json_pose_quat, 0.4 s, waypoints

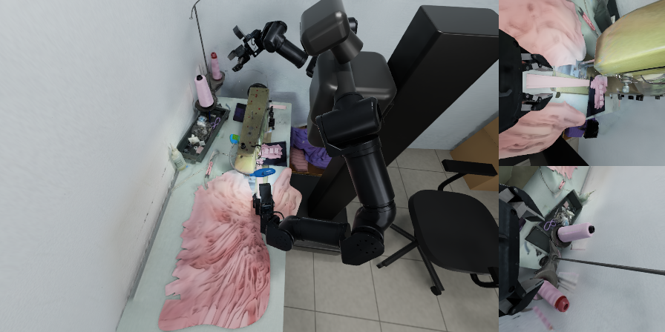R 462 -434 272, 76 31 -57, 37 -93 0, 107. L 203 217 38, 14 -78 -62, -98 -18 0, 49. Camera 207 638 955, 7 -53 -84, -99 -13 0
{"right": {"position": [0.462, -0.434, 0.272], "rotation": [0.089, -0.870, -0.169, -0.455], "gripper": 0.107}, "left": {"position": [0.203, 0.217, 0.038], "rotation": [0.282, 0.691, -0.575, 0.335], "gripper": 0.049}}

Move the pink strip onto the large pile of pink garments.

{"left": {"position": [0.203, 0.228, 0.041], "rotation": [0.270, 0.694, -0.584, 0.324], "gripper": 0.050}}
